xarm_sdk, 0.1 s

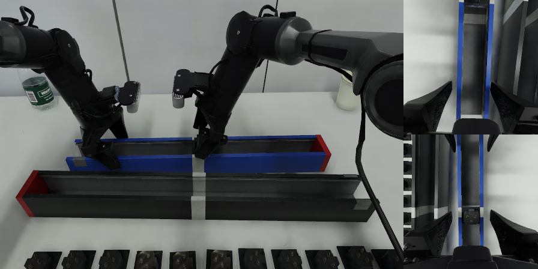R 423 -5 75, -1 36 -93, 100 2 -1, 81. L 422 166 47, -1 -28 -96, -100 -2 1, 81. Camera 8 -5 435, 76 -1 -65, -1 -100 0
right.set_servo_cartesian([422.9, -5.3, 75.0, -179.6, -20.8, 91.0])
right.set_gripper_position(693)
left.set_servo_cartesian([422.3, 165.8, 47.0, 179.3, -16.3, -88.7])
left.set_gripper_position(693)

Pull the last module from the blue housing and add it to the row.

right.set_servo_cartesian([424.0, -31.1, 73.0, -179.4, -19.5, 90.6])
right.set_gripper_position(698)
left.set_servo_cartesian([419.9, 162.6, 65.3, 179.5, -16.2, -88.8])
left.set_gripper_position(695)
